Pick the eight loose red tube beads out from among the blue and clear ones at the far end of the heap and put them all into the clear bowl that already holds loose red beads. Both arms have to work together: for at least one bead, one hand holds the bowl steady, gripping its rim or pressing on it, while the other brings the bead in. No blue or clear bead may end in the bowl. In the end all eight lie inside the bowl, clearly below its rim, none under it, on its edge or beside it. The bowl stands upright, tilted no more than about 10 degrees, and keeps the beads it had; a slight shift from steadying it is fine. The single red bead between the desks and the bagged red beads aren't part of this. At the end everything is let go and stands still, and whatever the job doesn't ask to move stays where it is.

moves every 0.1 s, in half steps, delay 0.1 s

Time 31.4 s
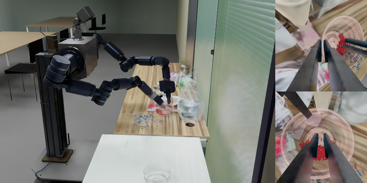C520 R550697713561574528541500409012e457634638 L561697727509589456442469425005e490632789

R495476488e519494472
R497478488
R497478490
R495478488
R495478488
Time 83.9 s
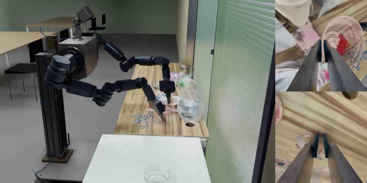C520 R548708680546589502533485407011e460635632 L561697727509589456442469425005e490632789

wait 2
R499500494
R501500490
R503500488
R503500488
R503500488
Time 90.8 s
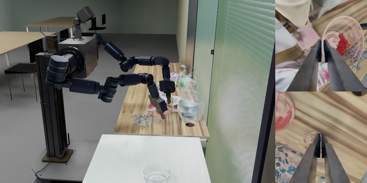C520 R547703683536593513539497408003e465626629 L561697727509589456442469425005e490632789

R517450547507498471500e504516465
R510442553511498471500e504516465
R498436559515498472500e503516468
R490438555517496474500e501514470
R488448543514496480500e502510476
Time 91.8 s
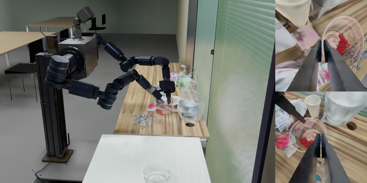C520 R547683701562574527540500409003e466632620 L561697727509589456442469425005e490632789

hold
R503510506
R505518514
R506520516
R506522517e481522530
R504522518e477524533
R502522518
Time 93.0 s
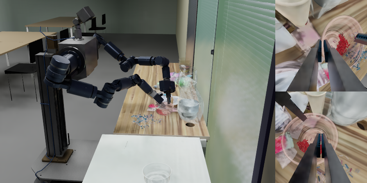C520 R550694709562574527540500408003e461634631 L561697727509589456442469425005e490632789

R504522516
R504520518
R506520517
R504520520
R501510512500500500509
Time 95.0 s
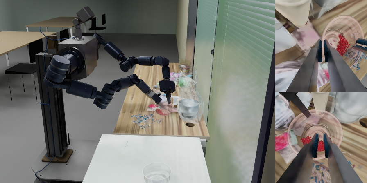C520 R546693709561574527541500409011e461636629 L561697727509589456442469425005e490632789

R491480487
R493484487
R491484489e495516486
R489480487e493518487
R489486489
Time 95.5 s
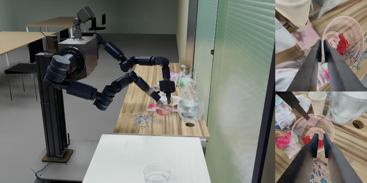C520 R544687706562574527541499409011e462637625 L561697727509589456442469425005e490632789

R491484489
R489482487
R491484489
R491484489
R489480487e491516493
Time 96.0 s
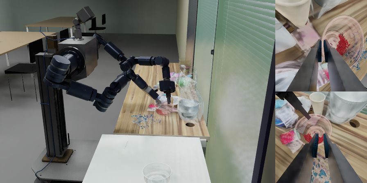C520 R541683704562574527541499409011e462639622 L561697727509589456442469425005e490632789

R491484489e490518497
R495496494
hold
hold
hold
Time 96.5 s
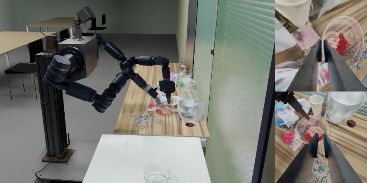C520 R540680702562574527540499409011e461640621 L561697727509589456442469425005e490632789

R500508498498498502500e500500498
R497532490488490505500e502496500
R494558481479482510500e504492504
R491572473473478515500e505488506
R491576467474476519500e507486507
R488570463476476519500e505488508
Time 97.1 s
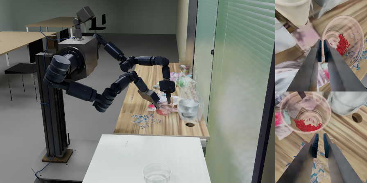C520 R538694696550584522554489417011e462639621 L561697727509589456442469425005e490632789

R488562465480478516500e505490506
R491544475487482513500e504490504
R494524484495490509500e502494502
R497508494e500500500
hold
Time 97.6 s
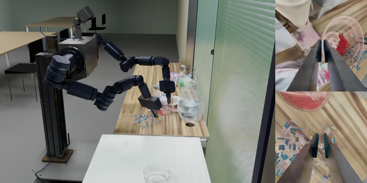C520 R535706690537591518569486429011e463637622 L561697727509589456442469425005e490632789

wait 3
R502502498
R504502498
R506502497
R506502497
R504502498e509486493
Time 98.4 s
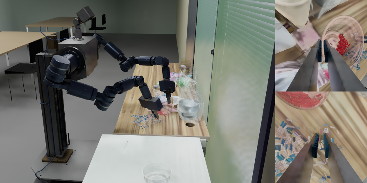C520 R536707689537591517569486429011e463637622 L561697727509589456442469425005e490632789

R504502498e511484493
R504500496
R502500498
R504502498
R504502498
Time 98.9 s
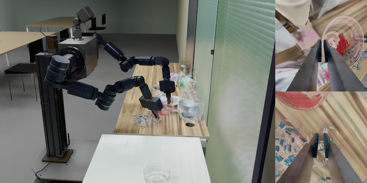C520 R537707689537591518569486429011e464635621 L561697727509589456442469425005e490632789

R502504498
R502504498
R502502498e506488497
R504502500e508486497
R506502497
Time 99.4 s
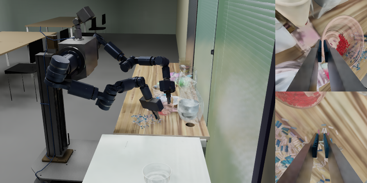C520 R538708688537591518569486429011e465634621 L561697727509589456442469425005e490632789

hold
hold
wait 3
R502502500
R502504498
R500506500
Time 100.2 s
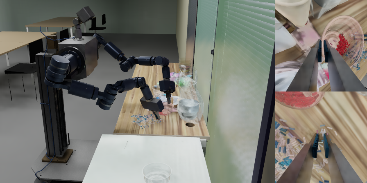C520 R538708688537591518569486429011e465633621 L561697727509589456442469425005e490632789

R500506500
R502504504500502500500
R503502510
R501500512500516500500
R503500508500530500500
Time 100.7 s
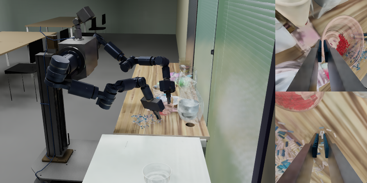C520 R540708689539591516564486425011e464632625 L561697727509589456442469425005e490632789

R501500508498532500500
R501500508498530500500
R501490508500516500500
R498480504
R498488500502500504500
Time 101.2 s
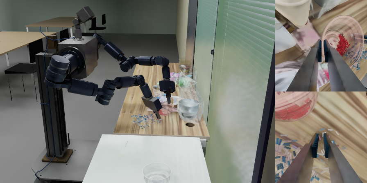C520 R539708691540591507548485414011e462630634 L561697727509589456442469425005e490632789

R496498502505500508500
R494500503505502510500
R496502502505502508500
R496502504503500506500
R496502500503500506500
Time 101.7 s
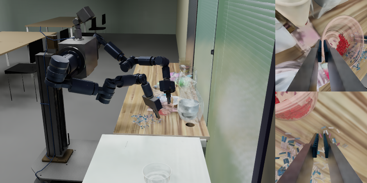C520 R538708690534594510549492413011e462628635 L561697727509589456442469425005e490632789

R494500505505500508500
R496502502503500508500
R496502502503502506500
R496500504505502506500e501488508
R496500502505500508500
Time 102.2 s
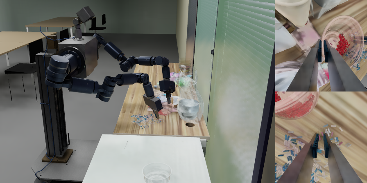C520 R537708691528595513548497412011e462626638 L561697727509589456442469425005e490632789

R496496502
R498492502
hold
hold
hold
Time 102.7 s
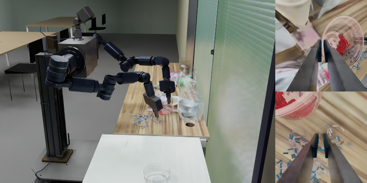C520 R536707692526596514549500413011e462625639 L561697727509589456442469425005e490632789

hold
R502504500
R502506500
R500506502
R500506500
R500506500
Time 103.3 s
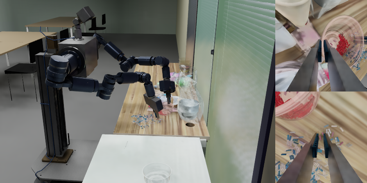C520 R537707692526596514548500412011e461624640 L561697727509589456442469425005e490632789

R500504500
R500504502
R500506500
R500504502e504498496
R500504500e504496496
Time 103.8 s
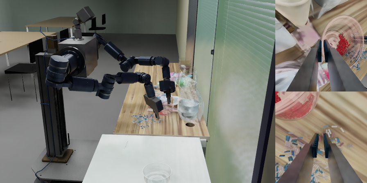C520 R536710692525596515548501412011e460624642 L561697727509589456442469425005e490632789

R502504498
R500504500
R498504502
R500506502
R500504500
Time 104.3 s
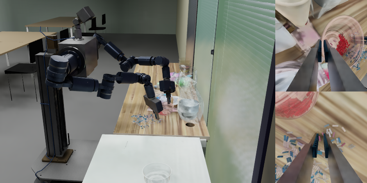C520 R537710692526595514548500412011e460623643 L561697727509589456442469425005e490632789

hold
hold
hold
hold
R500502500500500500494
R500502500500500500494
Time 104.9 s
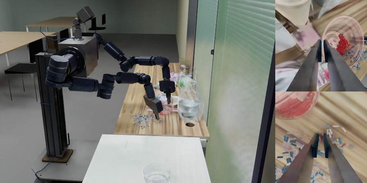C520 R537710692526595515548500413005e460623642 L561697727509589456442469425005e490632789

R500494500
R500488498
R496480504
R495476511e519484474
R499486506
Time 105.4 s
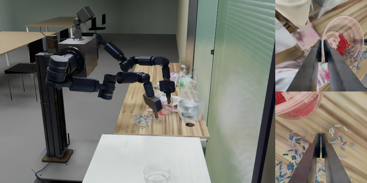C520 R536707694526596515548500412003e462623639 L561697727509589456442469425005e490632789

R500496500
hold
hold
hold
hold
